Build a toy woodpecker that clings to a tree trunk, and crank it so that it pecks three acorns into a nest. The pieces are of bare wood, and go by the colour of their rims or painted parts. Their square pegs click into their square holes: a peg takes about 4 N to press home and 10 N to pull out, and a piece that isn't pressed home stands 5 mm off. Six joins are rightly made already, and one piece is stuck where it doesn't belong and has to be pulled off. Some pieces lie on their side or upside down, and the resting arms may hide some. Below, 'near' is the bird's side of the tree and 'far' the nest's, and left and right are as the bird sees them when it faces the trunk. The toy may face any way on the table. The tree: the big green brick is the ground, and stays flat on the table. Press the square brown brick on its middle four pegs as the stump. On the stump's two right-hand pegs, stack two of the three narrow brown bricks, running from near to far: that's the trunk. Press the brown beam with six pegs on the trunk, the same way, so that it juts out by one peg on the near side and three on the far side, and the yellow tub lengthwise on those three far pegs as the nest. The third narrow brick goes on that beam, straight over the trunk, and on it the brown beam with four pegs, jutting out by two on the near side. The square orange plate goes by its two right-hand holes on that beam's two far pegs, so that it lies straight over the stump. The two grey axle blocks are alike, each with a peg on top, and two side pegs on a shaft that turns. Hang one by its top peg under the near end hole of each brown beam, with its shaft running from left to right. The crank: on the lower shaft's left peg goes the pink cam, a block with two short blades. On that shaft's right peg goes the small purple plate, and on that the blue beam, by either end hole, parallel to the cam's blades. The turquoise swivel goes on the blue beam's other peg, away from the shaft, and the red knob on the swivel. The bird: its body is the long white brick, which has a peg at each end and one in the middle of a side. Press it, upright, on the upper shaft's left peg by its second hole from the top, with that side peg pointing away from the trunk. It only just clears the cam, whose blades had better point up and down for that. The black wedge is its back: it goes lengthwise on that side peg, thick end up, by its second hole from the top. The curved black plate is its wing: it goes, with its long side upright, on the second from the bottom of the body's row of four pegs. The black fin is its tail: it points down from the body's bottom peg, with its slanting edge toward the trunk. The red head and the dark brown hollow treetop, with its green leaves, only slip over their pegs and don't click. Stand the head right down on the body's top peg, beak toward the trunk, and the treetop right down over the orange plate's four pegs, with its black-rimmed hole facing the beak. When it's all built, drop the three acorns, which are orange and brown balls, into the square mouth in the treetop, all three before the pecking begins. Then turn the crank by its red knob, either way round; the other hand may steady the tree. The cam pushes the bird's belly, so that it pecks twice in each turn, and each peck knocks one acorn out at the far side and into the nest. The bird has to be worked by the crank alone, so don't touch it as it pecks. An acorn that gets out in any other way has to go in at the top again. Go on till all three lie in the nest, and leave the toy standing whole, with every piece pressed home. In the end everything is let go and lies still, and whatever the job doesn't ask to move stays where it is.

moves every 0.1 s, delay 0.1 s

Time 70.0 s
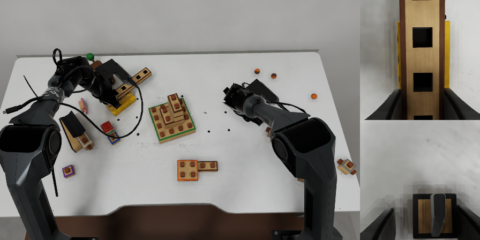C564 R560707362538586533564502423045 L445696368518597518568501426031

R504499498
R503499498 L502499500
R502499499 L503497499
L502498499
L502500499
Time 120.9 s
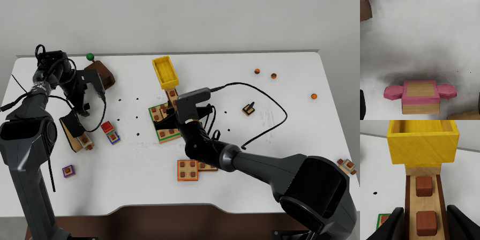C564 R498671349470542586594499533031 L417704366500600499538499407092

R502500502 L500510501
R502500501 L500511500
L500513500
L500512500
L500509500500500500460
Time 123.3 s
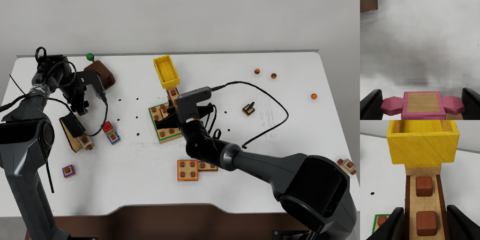C564 R499671349471542586595499533031 L416702366495600507543509410063

L490470510522488511490
L488471510523488509490
L487472512524489506490
L486472513524489505490
L485473514525490502490
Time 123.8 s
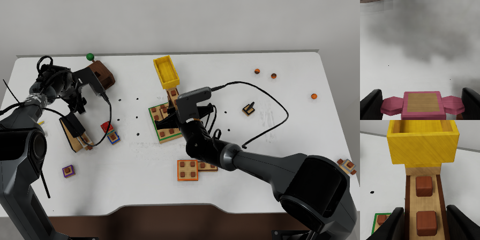C564 R499671349471542586595498533031 L411694368479593531554538425063

L483474515526490500490
L482476516526491497490
L479477516526491494490
L479480516525492491490
L479481516524493489490
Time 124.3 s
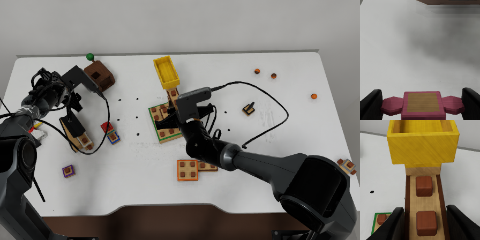C564 R499671349471542586595498533031 L405689373476579556563556447063

L480485516522495486490
L481487515521496485490
L482492515518497482490
L483498514516498480490
L485504512513500479490
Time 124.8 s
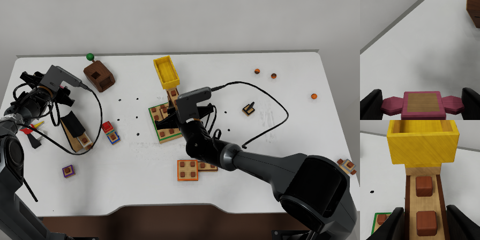C564 R499671349471542586595498533031 L396687378486565575578554469063

L487506512512501478490
L488506512510502477490
L488505513510503477490
L490506512508504477490
L491508511507505476490
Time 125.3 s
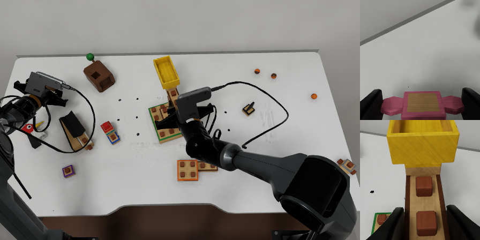C564 R499671349471542586595498533031 L391693381506556583592530474063

L494503508504504484490
L496503506503504487490
L497502506502504488490
L498503507503504488490
L498502505502503491490
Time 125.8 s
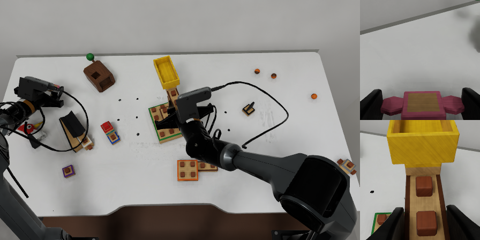C564 R499671349471542586595498533031 L389699383523549584595508470063

L497501504501502495490
L497500505
L498500505
L497502505502501500490
L497501504
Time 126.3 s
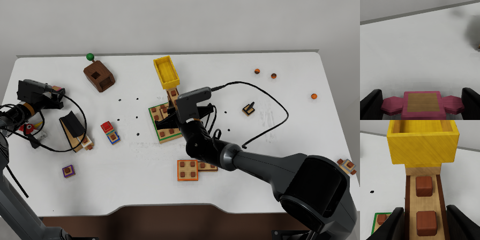C564 R499671349471542586595498533031 L389702383528547584595501468063

L497497505
L496494505
L496492506
L496491506
L496492505
L496492505
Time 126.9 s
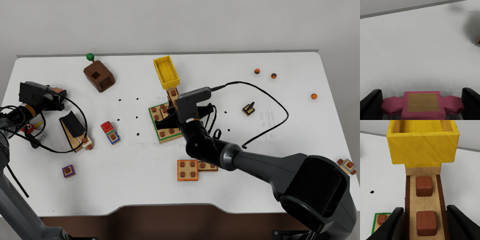C564 R499671349471542586595498533031 L390704383529546584594500467063

L496493505
L497495503
L498497501
hold
hold
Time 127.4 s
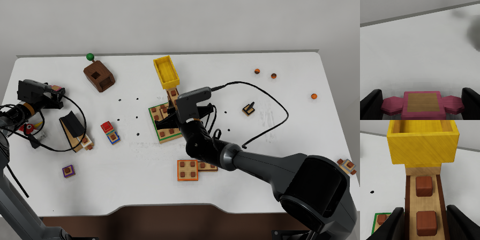C564 R499671349471542586595498533031 L389702384529545585594501467063

R500501501 L500502500
L500505500
L500505500
R500503501 L500508500
R500505501499500499490 L501511500
R500504501 L501510500
R500504501 L501507500
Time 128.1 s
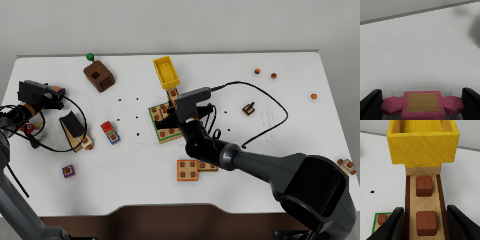C564 R499672349471543586595499533031 L388704384528545585595502467063

R501506501500500500490 L501504501
R501506501 L501502501
R501506501 L501502500
R502506501
R503506500
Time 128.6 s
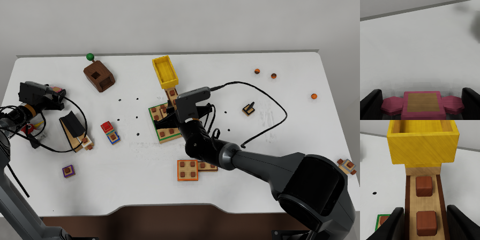C564 R498672350470542586594500533031 L388705384528545585595502468063

R503506500
R503506500
R503506500
R503505500
R503505500
R503505500
R503505500
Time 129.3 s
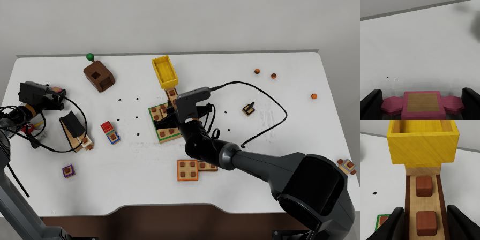C564 R498672350470542586594499533031 L388705384528545585595502468063

R502505500 L501500500500500500523
R502504500 L501500500500500500523
R502505500 L500500500500500500518
R503505500
R502504500
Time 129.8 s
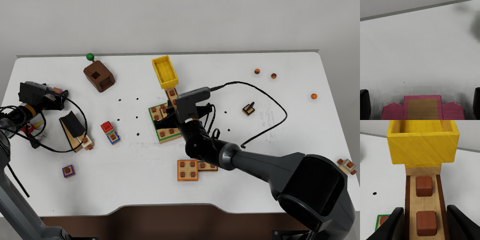C564 R498672350470542586594499533031 L388705384528545585595502468084

R502504500
R502504500
R501501500
R500498500
R500496500500500500490
R502494500
R504492500500501501490
R504492500
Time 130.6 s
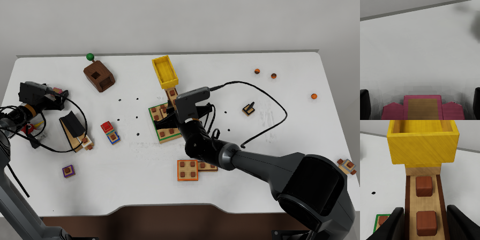C564 R498672350470542586594498533031 L388705384528545585595502468084

R503493500
R503494500
R501493499
R500492500
R500492500
R500492500
R500492500
R500492500
R500493500
R500493500
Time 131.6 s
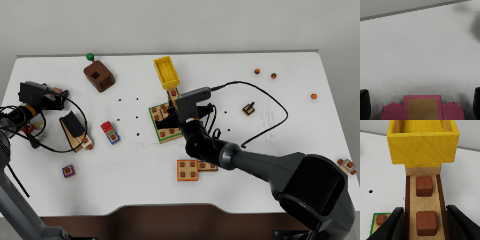C564 R499672350471543586595498532031 L388705384528545585595502468084

R500494500
R500495500
R498497499
R497498499
R498499499
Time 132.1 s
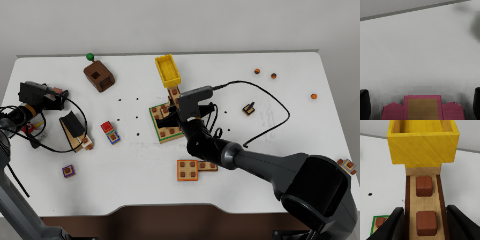C564 R500671350472542586595499532031 L388705384528545585595502468084

R498499499
R498499499
R498499499
hold
R498500499
R497500498
R497500498
R498501498
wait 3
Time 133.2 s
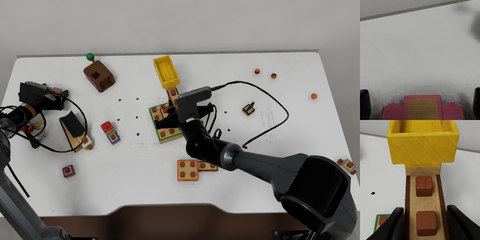C564 R499671349471542586595499533031 L388705384528545585595502468084

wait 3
R501501501
R501502501
R501502500
hold
hold
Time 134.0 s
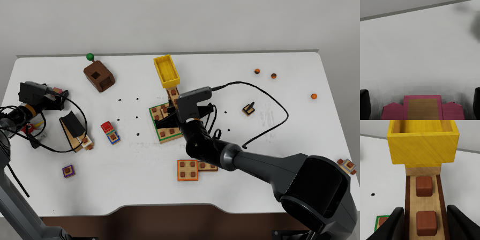C564 R499671349471542586595499532031 L388705384528545585595502468084

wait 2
R500502501
R501502501499499499490
R501503501
R500504500
R500506500
R500507500499499498490
R499508500
R499507501
R499506501
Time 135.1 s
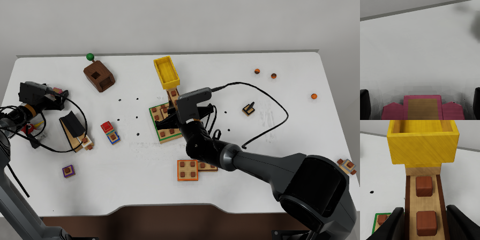C564 R499672349471542586595498532031 L388705384528545585595502468084

R499506501
R499506500
R499506500
R499506500
R499505500
R499503499
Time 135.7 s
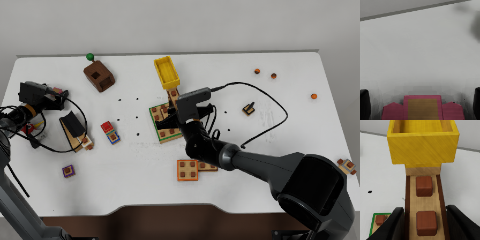C564 R499673350472542586595497532031 L388705384528545585595502468084

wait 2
R500515494495499500490
R501529489491498498490
R502536487489498497490
R503549483486497495490
R504562478482497494490
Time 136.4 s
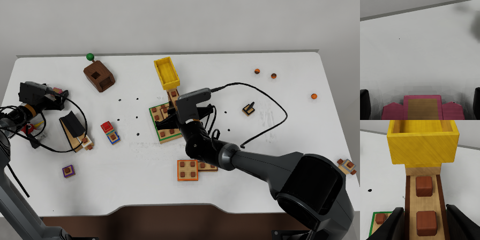C564 R499673350472543586595498532031 L388705384528545585595502468084

R504568476481496493490
R503565476482496493490
R501564476483495492490
R501564477482495493490
R501562477481495493490
R502561476482496494490
R502561476482495495490
R502562476483496495490
R502562476483496494490
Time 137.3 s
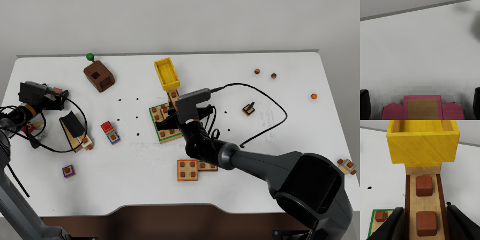C564 R499675350471544585595498533031 L388705384528545585595502468084

R502561476483496494490
R502560476482496494490
R501538483488497496490
R501517490493498498490
R501503496498499498490
R500483502503501500490
R500487501
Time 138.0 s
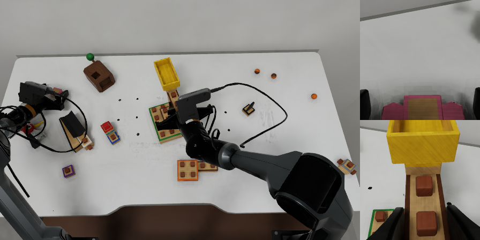C564 R499675350471543585594498533031 L388705384528545585595502468084

R500492500
R500492500
R500492500
R500492500
R500492500
R501492500
R501492501
R501493501
R501493501
R501493501
R501494501
R501494502
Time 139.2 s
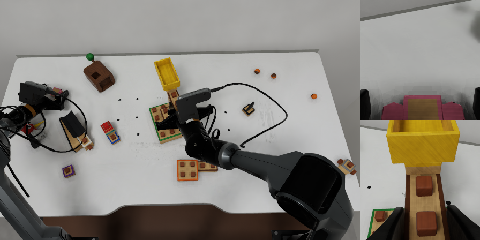C564 R499674350472544585595498532031 L388705384528545585595502468084

R500494502
R500494502
R500495502
R500495502
R500495502
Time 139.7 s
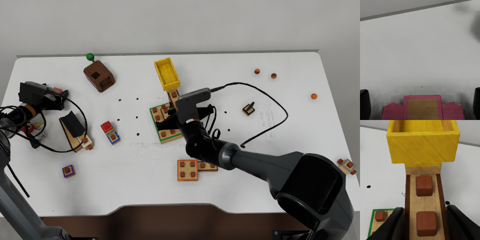C564 R500674350472544585594497533031 L388705384528545585595502468084

R500500502
R500504502
R500504501501500501515
R500504501501500501515
R500504501500500501513
R499512498
R498519496495499498500
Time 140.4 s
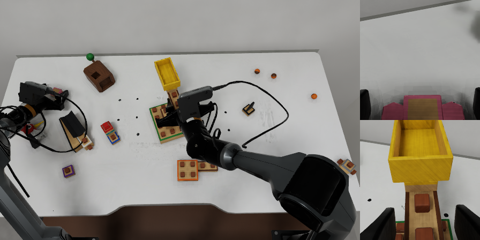C564 R500670351471538588595498532045 L388705384528545585595502468084

R498520496495499498500
R498519496495499498500
R502511487495499498500 L499486496
R505502477494499498500 L498471492
R507497476495499498500 L498468492
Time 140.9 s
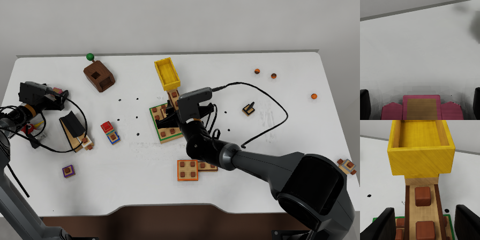C564 R500672350472541587595499532045 L389704383529545585594502467084

R511486476498499500500 L502463488499496506500
R515479477500500501500 L508463483497493511500
R522472482502502503500 L514471481496492515500
R526467489504503505500 L518478484495493516500
R529466495505504505500 L519485485495494515500
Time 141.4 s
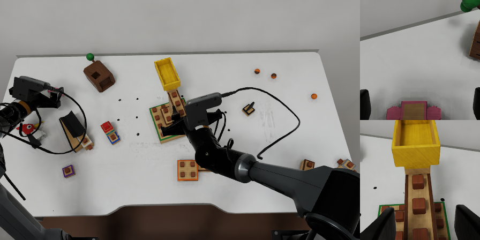C564 R505664341471541586595501532045 L391690377519550585595512472084

R532467499505505505500 L517490485494495515500
R535467501505506505500 L516491485494495514500
R537468501505506505500 L517492485493496514500
R527479500504505504500 L512494489495497510500
R528481500504505504500 L512494489495498510500
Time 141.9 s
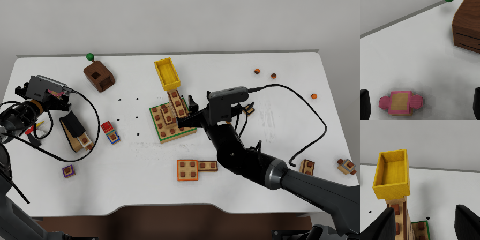C564 R516650341473532591596508526045 L399686372504559581592528474084

R531479500504506504500 L513495487494498511500
R537473501505507505500 L517494485492498513500
R528479500504505503500 L513495488494498510500
R529482500504505503500 L513496488493499509505
R533483499504506503500 L515497486492500509505
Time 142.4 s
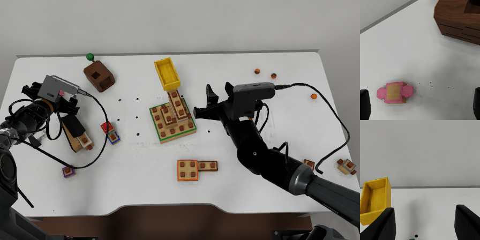C564 R527640342477525594597514520045 L405684368495565576587540472085

R539480499505507504500 L518496483490500511500
R528485499504505503500 L514497487492500509500
R529487498504502502506 L514497486492501509500
R533487497505501502506 L515498485490502509500
R539485497506500502500 L519497482488503509500
